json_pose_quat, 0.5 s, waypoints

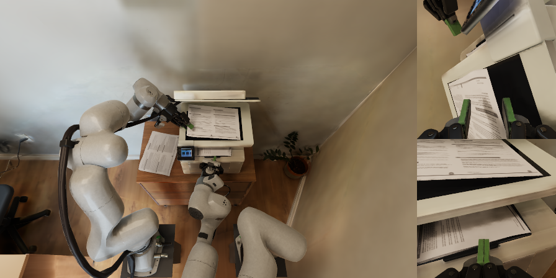R 381 -75 264, 89 -25 -39, -27 -96 1, 0. L 541 62 325, -39 -71 -58, 26 52 -81, 41. Camera -85 -31 1348, 48 -1 -88, 0 -100 1
{"right": {"position": [0.381, -0.075, 0.264], "rotation": [0.079, 0.826, -0.111, 0.547], "gripper": 0.000}, "left": {"position": [0.541, 0.062, 0.325], "rotation": [0.119, -0.214, -0.863, 0.442], "gripper": 0.041}}

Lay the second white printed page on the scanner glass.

{"right": {"position": [0.386, -0.066, 0.268], "rotation": [0.075, 0.822, -0.110, 0.554]}, "left": {"position": [0.554, 0.141, 0.331], "rotation": [0.088, -0.167, -0.868, 0.458], "gripper": 0.040}}
